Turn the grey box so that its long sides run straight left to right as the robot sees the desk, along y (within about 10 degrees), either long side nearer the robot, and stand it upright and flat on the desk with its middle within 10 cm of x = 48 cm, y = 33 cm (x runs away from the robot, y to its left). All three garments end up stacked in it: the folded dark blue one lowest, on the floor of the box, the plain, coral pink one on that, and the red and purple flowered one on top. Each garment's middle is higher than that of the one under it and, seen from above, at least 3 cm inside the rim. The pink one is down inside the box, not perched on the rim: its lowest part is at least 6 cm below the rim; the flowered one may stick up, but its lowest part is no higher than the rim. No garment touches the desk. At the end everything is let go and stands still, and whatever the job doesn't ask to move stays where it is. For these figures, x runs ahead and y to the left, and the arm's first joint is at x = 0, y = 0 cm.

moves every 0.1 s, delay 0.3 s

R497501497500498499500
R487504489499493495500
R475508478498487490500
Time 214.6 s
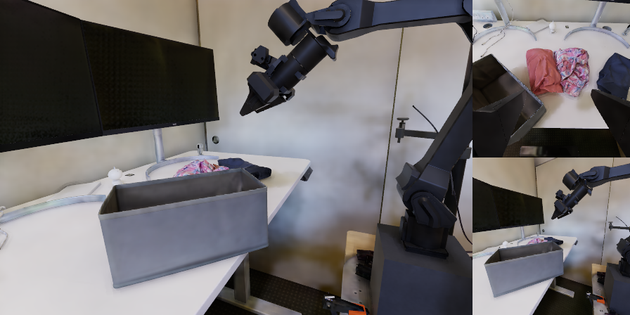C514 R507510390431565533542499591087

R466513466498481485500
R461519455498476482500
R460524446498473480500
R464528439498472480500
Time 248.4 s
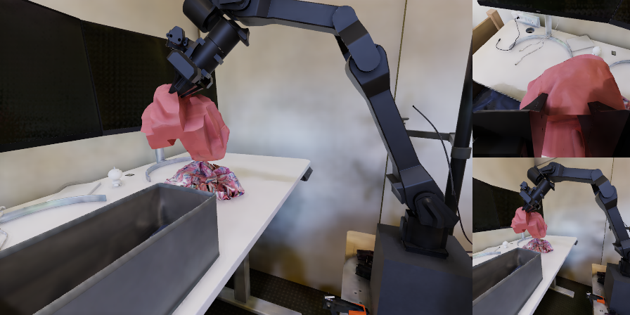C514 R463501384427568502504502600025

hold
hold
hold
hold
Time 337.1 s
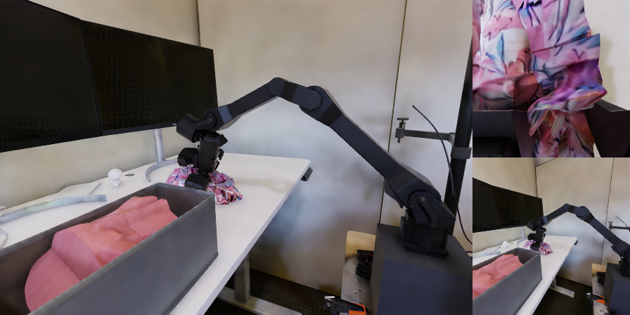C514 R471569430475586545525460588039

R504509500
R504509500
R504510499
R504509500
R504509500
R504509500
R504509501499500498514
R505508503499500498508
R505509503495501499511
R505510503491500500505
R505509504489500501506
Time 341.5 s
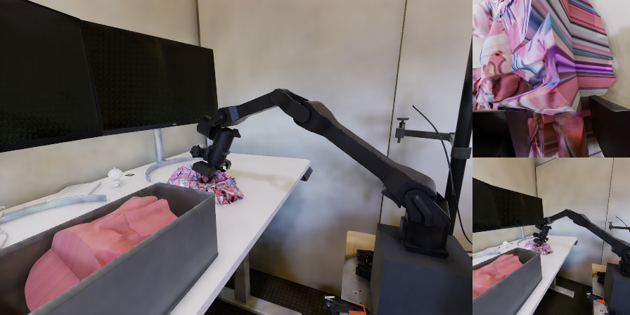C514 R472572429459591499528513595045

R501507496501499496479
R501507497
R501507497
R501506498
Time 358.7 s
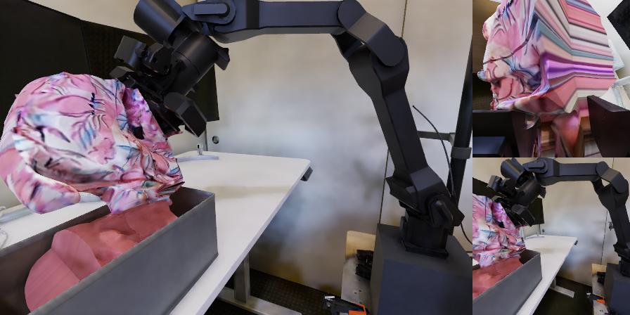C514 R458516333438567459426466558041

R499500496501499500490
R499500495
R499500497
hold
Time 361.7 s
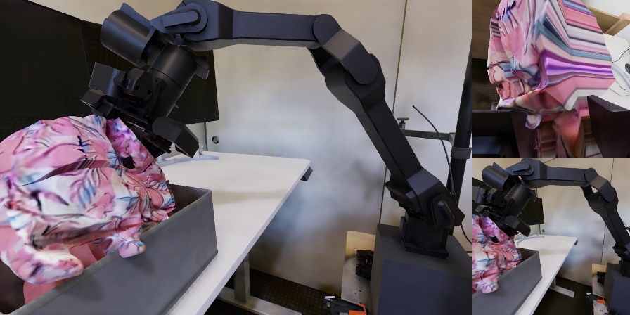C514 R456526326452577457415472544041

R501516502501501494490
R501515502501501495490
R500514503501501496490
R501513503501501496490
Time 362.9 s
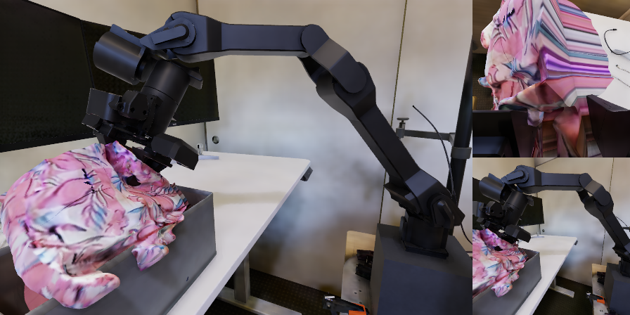C514 R457533327459582459413479545041

hold
R498503500
R497506500501500499490
R497509500
R497509500
R498510500501500499490
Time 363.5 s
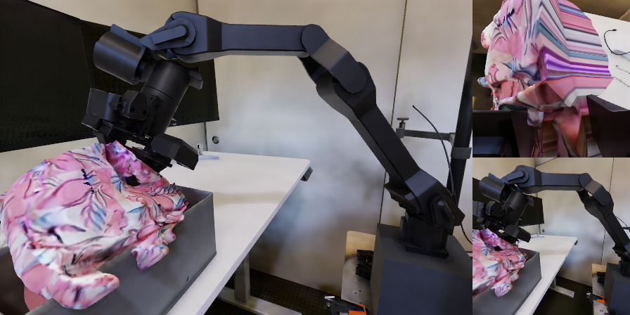C514 R457533327459582459413478545041

R498509500
R499510499
R500510498501499498490
R500509499
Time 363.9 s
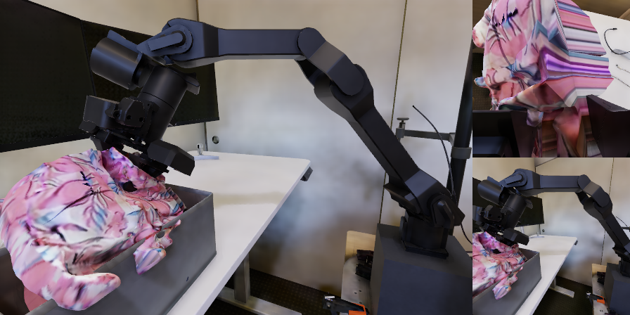C514 R455535327459582460413478545041

R500507500
R499506500501500499490
R499505499
R499505500
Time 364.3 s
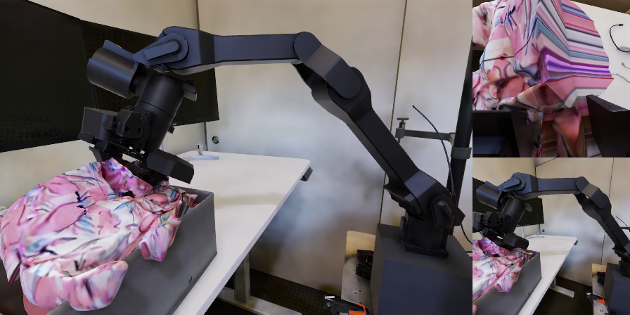C514 R455539327461583461412479544041

R500505499
R500505500
R500505499501500499490
R499504500
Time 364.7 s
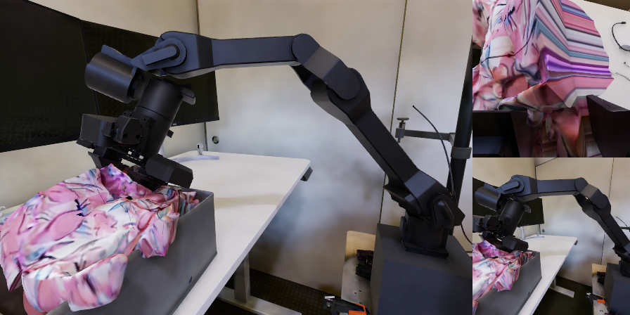C514 R455541326461584461412479543041

R499504500
R500504500
R500504500
hold
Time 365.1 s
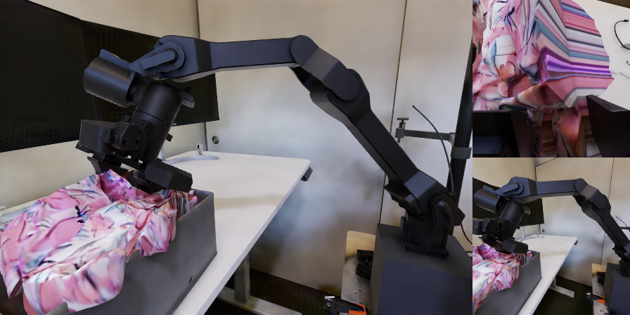C514 R455542326462584462412480543041

hold
hold
hold
R499502500500500499514
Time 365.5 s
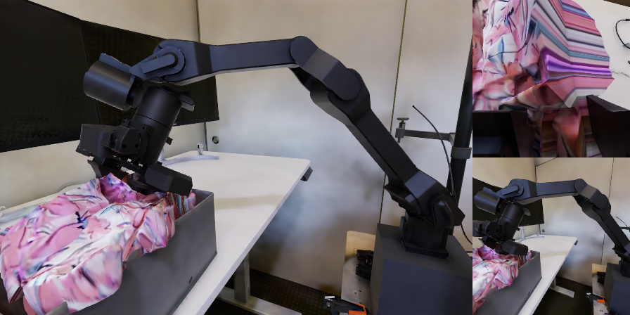C514 R455543326462584462412480543041

R498503500500500499512
R499503501500500500510
hold
R501498501
R502494502
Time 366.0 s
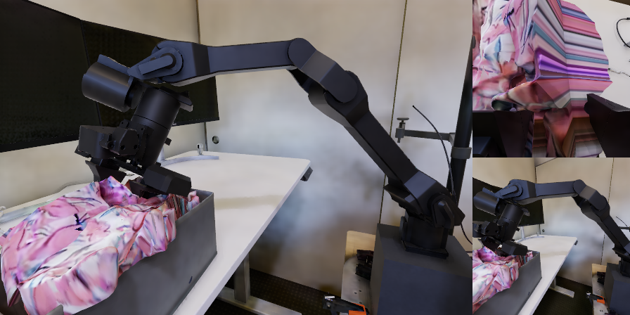C514 R455544326462585462412480543053

R503490503500500501500
R503489504
R504487504500500502500
R504486504
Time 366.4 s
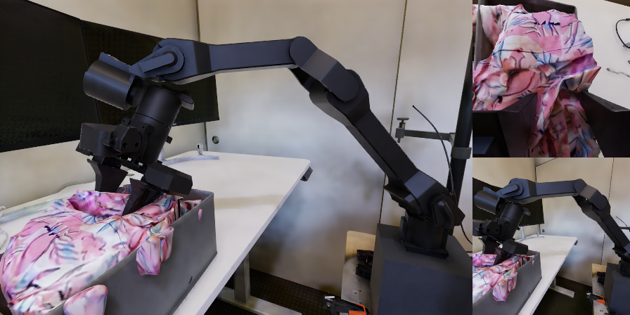C514 R455542326462584462412480543052

R504489503
R504489503500500502500
R504488504
R504488504
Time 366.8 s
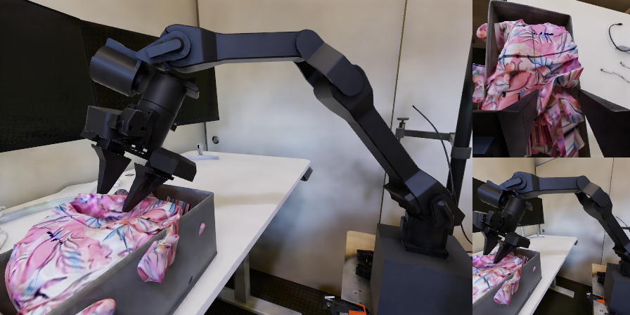C514 R456537328460584462412478543052

R504488505500500502500
R504488504
R503491503
R501495501
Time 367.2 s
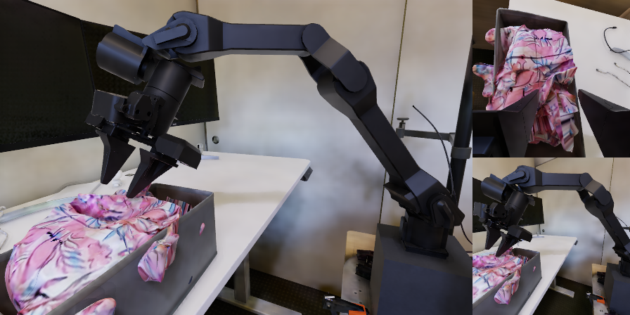C514 R458532329459583462413476543052

hold
hold
hold
hold
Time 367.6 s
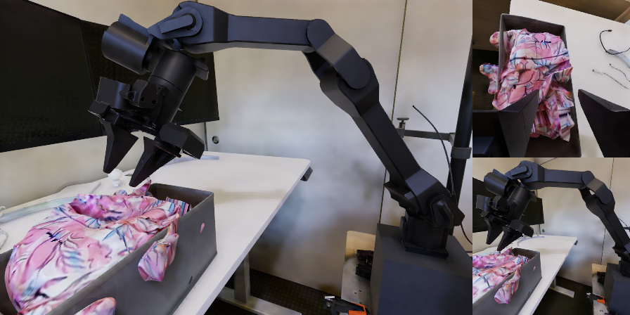C514 R458529330457582462413475543052

hold
R504496500500501501512
R508491498501501501512
R510489499501502500506
R507491499
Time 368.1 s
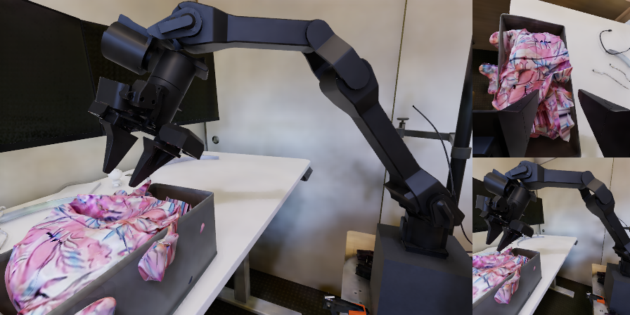C514 R459529330457582462413475543055

R507492500501503500514
R508490499501503500514
R509488498501503500507
R509488499501503501500
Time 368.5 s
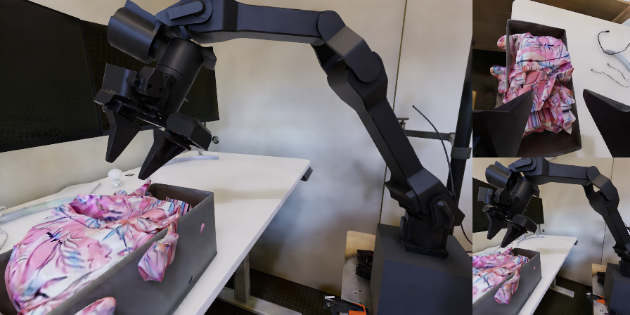C514 R462525330456582464414474544069

R509489499501503501500
R510490499501503500505
R510489498501503500505
R510488498502503500500
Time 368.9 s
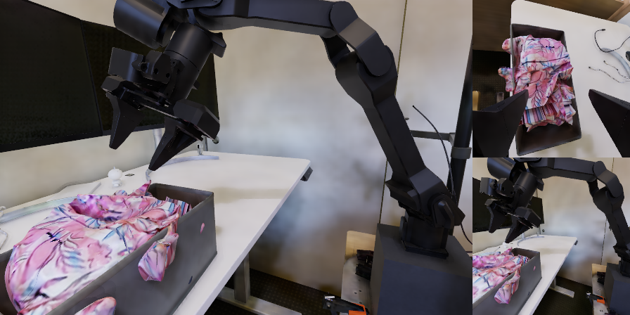C514 R465521329454582467416472547080

R509488499501503500500
R509489499501502500500
R509489499501502501500
R510489499502503500500
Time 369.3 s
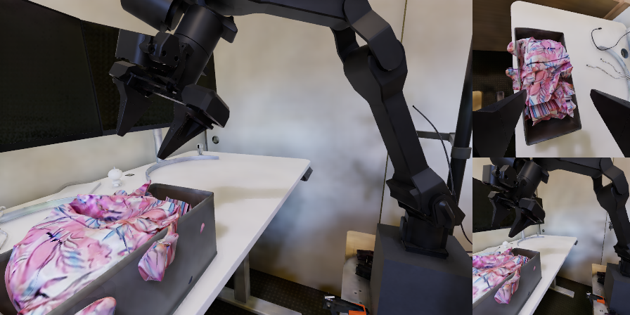C514 R469516328453583471418471550085

R510488498501503500500
R507492499
R503496500
hold
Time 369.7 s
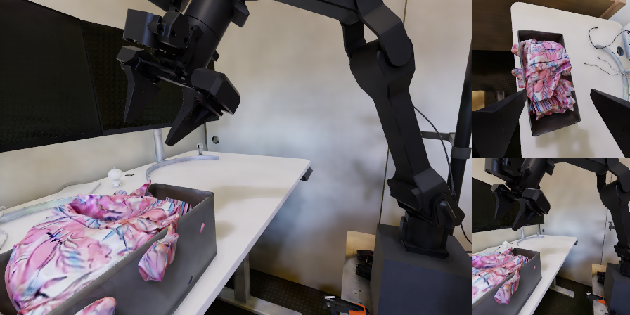C514 R472512328451583474420470552085

hold
hold
hold
hold
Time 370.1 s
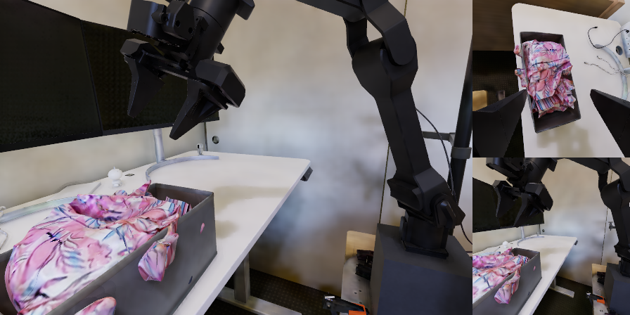C514 R473510328451583474420470552085

hold
hold
hold
hold
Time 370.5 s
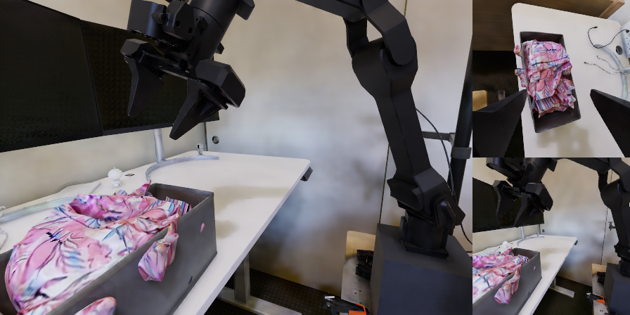C514 R473510328451583474420470552085

hold
hold
hold
hold
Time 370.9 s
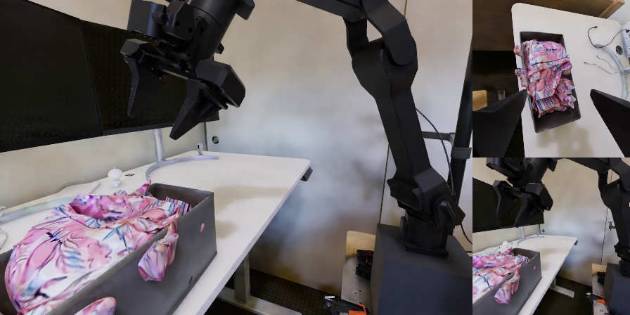C514 R473510328451583474420470552085

hold
hold
hold
hold
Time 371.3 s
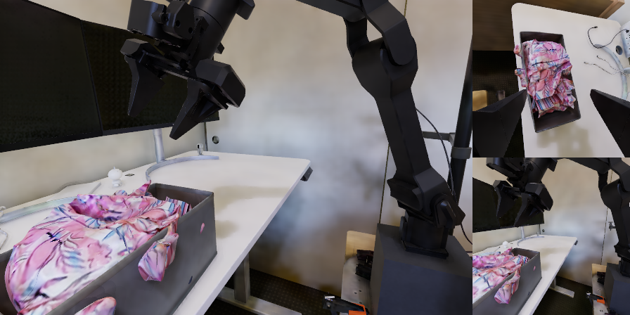C514 R473510328451583474420470552085

done
